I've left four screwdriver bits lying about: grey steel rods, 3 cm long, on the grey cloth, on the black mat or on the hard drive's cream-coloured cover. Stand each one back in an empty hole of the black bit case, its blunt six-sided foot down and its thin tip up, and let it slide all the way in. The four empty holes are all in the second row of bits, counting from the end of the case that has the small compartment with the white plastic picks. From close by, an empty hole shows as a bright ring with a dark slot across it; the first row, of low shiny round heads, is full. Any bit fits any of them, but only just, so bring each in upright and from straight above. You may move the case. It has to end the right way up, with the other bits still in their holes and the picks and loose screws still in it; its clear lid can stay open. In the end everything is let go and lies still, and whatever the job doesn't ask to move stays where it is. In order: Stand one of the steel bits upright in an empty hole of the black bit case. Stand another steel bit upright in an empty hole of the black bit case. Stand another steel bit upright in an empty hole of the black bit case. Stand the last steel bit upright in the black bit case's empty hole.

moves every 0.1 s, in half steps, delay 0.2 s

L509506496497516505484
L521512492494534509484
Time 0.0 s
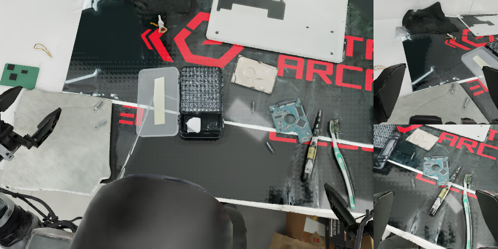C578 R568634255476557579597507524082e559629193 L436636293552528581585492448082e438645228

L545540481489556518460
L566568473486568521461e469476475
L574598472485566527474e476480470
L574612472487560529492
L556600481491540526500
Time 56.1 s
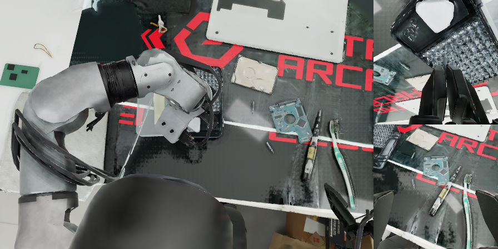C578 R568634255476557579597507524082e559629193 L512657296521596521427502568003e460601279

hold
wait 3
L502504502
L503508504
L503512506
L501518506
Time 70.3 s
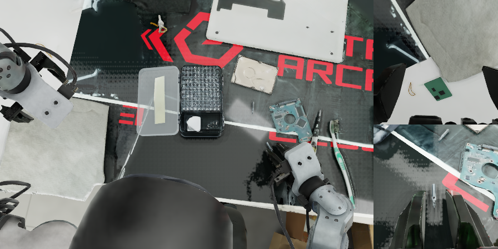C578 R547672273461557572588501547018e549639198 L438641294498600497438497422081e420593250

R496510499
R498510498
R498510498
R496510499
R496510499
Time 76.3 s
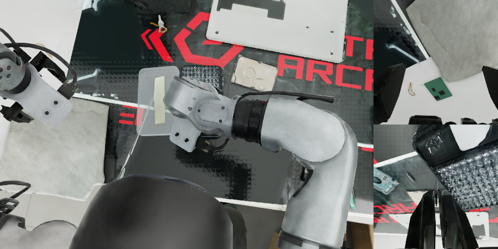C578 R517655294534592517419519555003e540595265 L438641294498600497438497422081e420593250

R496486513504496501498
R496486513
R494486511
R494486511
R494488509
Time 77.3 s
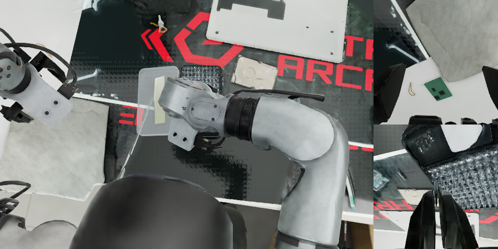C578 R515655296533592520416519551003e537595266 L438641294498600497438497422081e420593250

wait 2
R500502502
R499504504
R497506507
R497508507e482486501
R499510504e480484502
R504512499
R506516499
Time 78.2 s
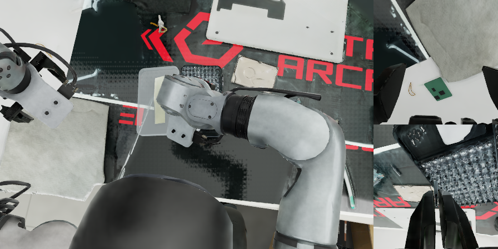C578 R514655299533592523416518551003e536594266 L438641294498600497438497422081e420593250

R502510500
R502510498
R504514497e488494500
R504516497e486494501
R506516497
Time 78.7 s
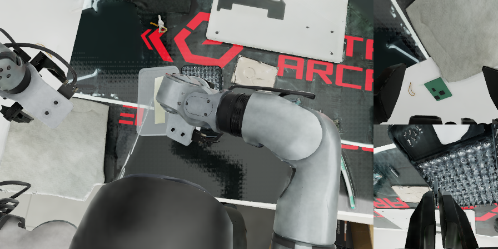C578 R514656299533592523416518551003e534593266 L438641294498600497438497422081e420593250

R506514497
R506512497
R505514495
R505514495
R506512497
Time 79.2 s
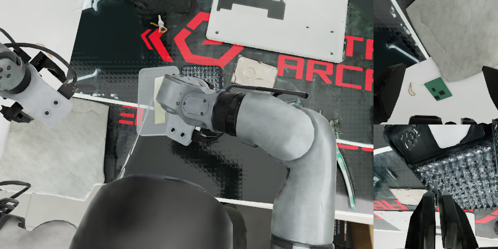C578 R514658299533592522416518551003e532592266 L438641294498600497438497422081e420593250

R506508497
R506508497
R505508495
R505508495
R504504497
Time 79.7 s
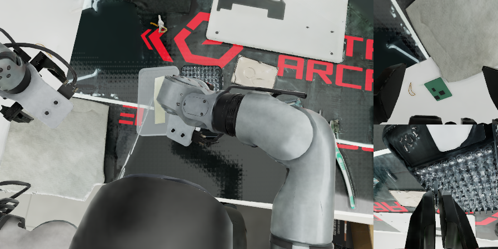C578 R514659299533592522416518551003e532593266 L438641294498600497438497422081e420593250

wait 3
R499502496
R499508494
R499510494
R499510496
R499510496
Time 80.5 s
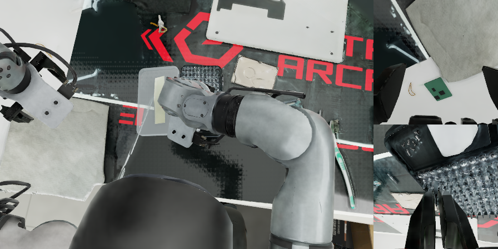C578 R515660298533592521416519551003e532593266 L438641294498600497438497422081e420593250

R499510496
R500510498
R500508498
R500506500
R499506496510500500498
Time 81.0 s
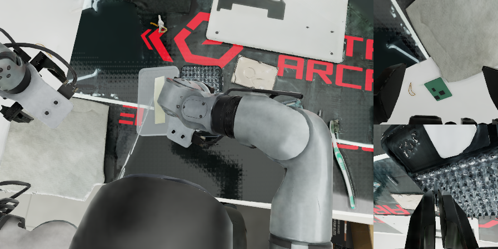C578 R515660299534592522417519552003e532594266 L438641294498600497438497422081e420593250

R501506494525500501498
R501504494535498504498
R501504494536498505498
R501504494531498504498
R501504494527498503498
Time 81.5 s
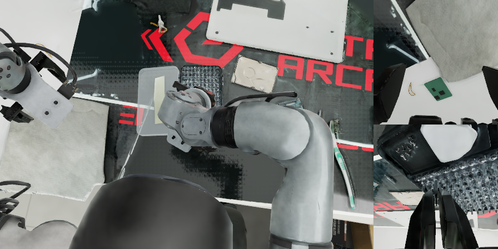C578 R515660298533588534417510555003e532594266 L438641294498600497438497422081e420593250

R501508496516498501498
R500512498508498500498
R500510498
R500506498
R500504498
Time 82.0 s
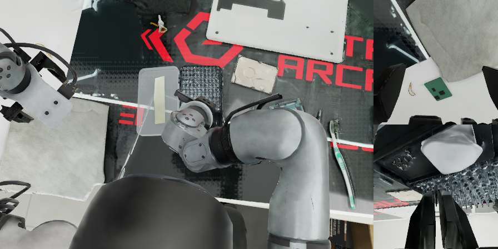C578 R515662297531583547417500555003e532596267 L438641294498600497438497422081e420593250

R499504496
R500500500500500500498
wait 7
R500498500500500500514
R500496500500500500507
hold
R496498501
R498484500
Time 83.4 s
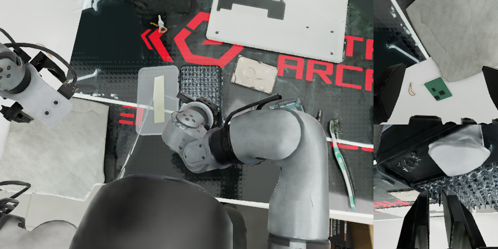C578 R515662297532582547417501555010e532596267 L438641294498600497438497422081e420593250

R498472500
R498466500491500508500
R501468496480502512500
R500476492460514528500
R496482491447524541500
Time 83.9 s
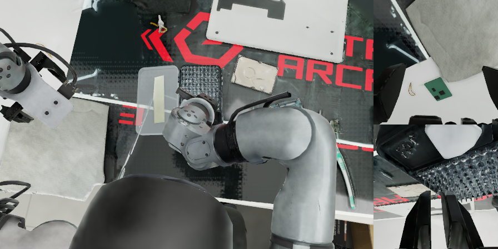C578 R515658298530584545417500556008e534593266 L438641294498600497438497422081e420593250

R497484493446540549500
R494484491450548550500
R499482492461558550506
R501482496467566551506
R504484497475570550506
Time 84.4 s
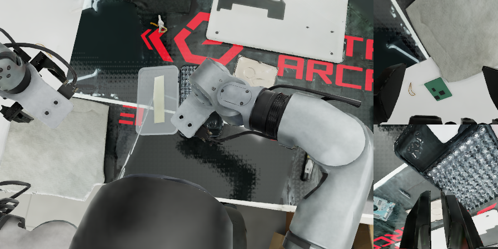C578 R518655296509599508435500576009e545592263 L438641294498600497438497422081e420593250

R504486499481572548500
R508488500489574547500
R507488503494576546500
R506490501500576543505
R506492501504576542505e553530455
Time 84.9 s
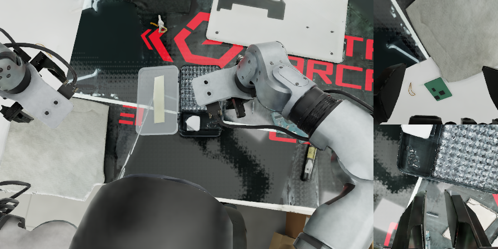C578 R523655295475597496486500599016e555596258 L438641294498600497438497422081e420593250

R508494500507576539505e551536448
R509490506513576536500
R510484510518576533500
R512488508522578530500
R513490506523578526500
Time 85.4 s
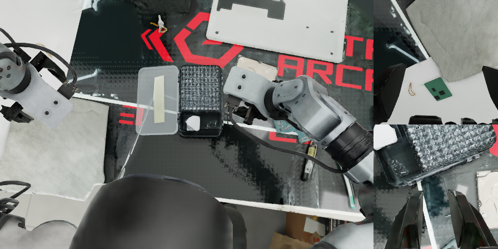C578 R528658293455586523547501588023e567604247 L438641294498600497438497422081e420593250

R514490508527576523500
R516490511530578521500e511552441
R521492512532578518500e501562443
R525494516535580514500
R530498517536580507500
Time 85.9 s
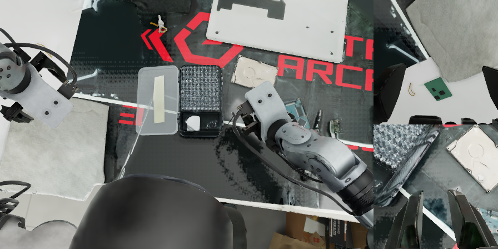C578 R533663292470574561590500544023e572613233 L438641294498600497438497422081e420593250

R525510512527562505500
R524518508520544500500
R515514503512522500500
R504506501506508499500
hold
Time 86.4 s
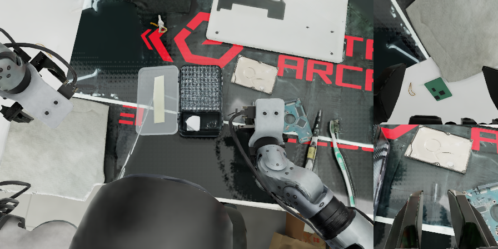C578 R538667294502560580600500497023e568626225 L438641294498600497438497422081e420593250

R493498497
R491496498
R489496498
R491498498
R494500499
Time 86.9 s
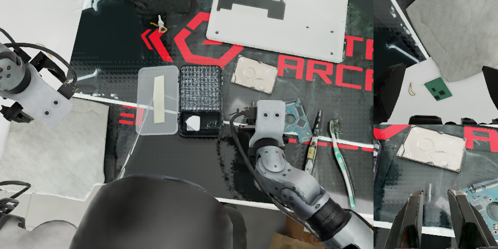C578 R539668294505558581600499494023e567628224 L438641294498600497438497422081e420593250

R496500499
hold
hold
hold
hold
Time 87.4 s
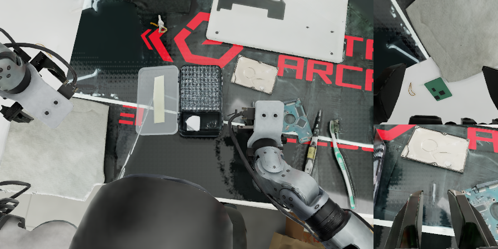C578 R538667294504558581600500495023e567628224 L438641294498600497438497422081e420593250

R500502502
R500506502500502500500
R501508504
R503508506
R503508506500504500500
R503506507
R501506508
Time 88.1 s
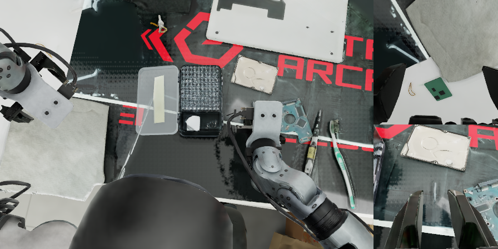C578 R538669294505558581600500494023e566629225 L438641294498600497438497422081e420593250

R503506507500502498500
R501504506
R503506506500502500495
R503508506500502500495
R501508506
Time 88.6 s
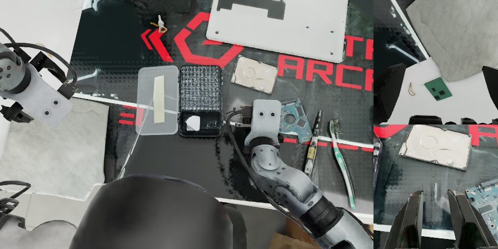C578 R538670295506558581600500493022e565630225 L438641294498600497438497422081e420593250

R501508504500502500500
R501506504
R501506506502502498500
R501508506
R501508506500502498500
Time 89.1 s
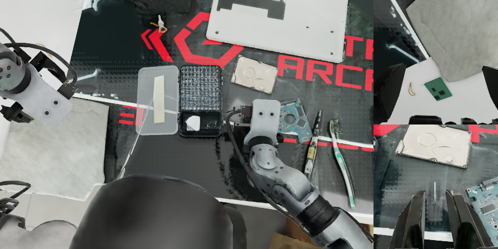C578 R538672296507558581600500491019e564631225 L438641294498600497438497422081e420593250

R503506504
R501504504
R500504502
R500506502
R500506502
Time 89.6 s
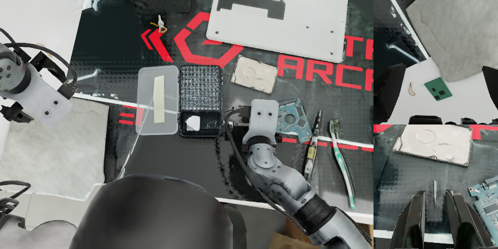C578 R538674296509559581599500490019e564632226 L438641294498600497438497422081e420593250

R502508502
R502508500
R502510498
R501512496
R501514496
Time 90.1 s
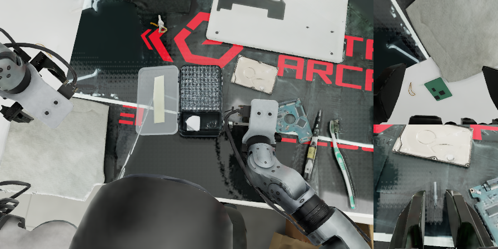C578 R538674297508557581599500490019e563632226 L438641294498600497438497422081e420593250

R501516494
R501518494
R500500500500500500500
R500500500
hold
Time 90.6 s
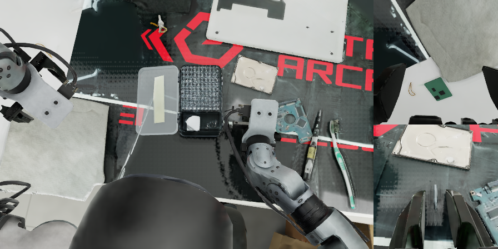C578 R538674297509556582599500489019e563633226 L438641294498600497438497422081e420593250

hold
R500498500500500500494
R498494500500500500494
R500494498
R499498496
R503500495
R503502495
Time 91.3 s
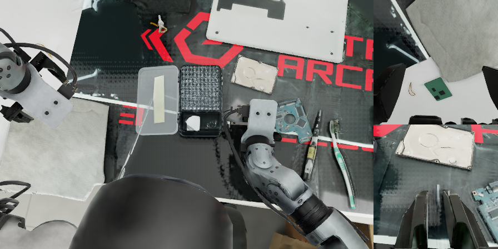C578 R538674297508556583600500490013e563633226 L438641294498600497438497422081e420593250

R502502498
R502504498
R503506495
R503508495
R503510493
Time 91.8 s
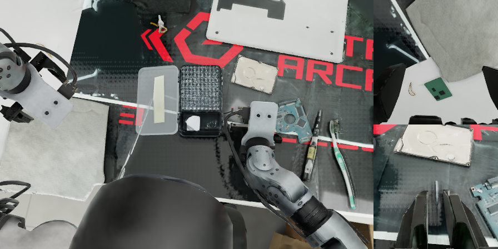C578 R538674296508556583599501489013e563633225 L438641294498600497438497422081e420593250

R503512493
R503512493
R503512493
R501512494496500499487
R501512494496500499487
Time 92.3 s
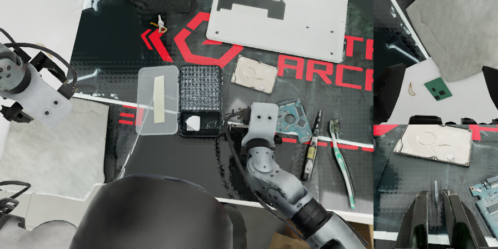C578 R538674296508554584599501489013e563633224 L438641294498600497438497422081e420593250

R499512492
R499510494
R499510494
R499510494
R499510494
R499510494
R499510494
R499510494
R499510494
R499510494
R499510494
R497490494494496499498
R495470493494494499498
R491460496486472501498
R489454504482456501498
